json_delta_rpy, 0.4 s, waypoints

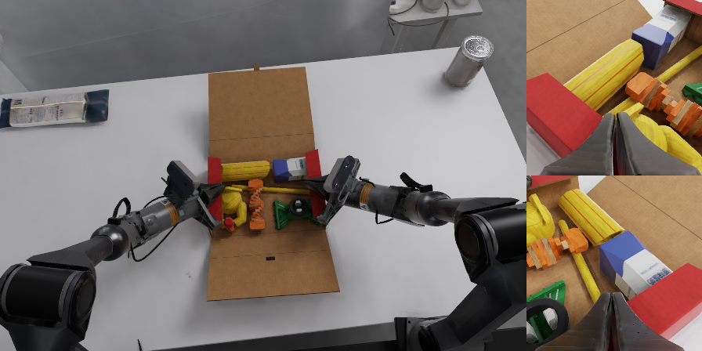R 349 -125 70, 53 69 -50, 79 -61 0, 0. L 361 84 71, 50 -71 -50, -81 -59 3, 0. Camera -2 3 875, 43 -3 -90, -12 -99 -3

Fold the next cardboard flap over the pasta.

{"right": {"position": {"x": 15.6, "y": -4.3, "z": 38.0}, "rotation": {"roll": -4.0, "pitch": -6.1, "yaw": -3.0}}, "left": {"position": {"x": -9.2, "y": -2.3, "z": 58.5}, "rotation": {"roll": -0.1, "pitch": 0.1, "yaw": 1.4}}}
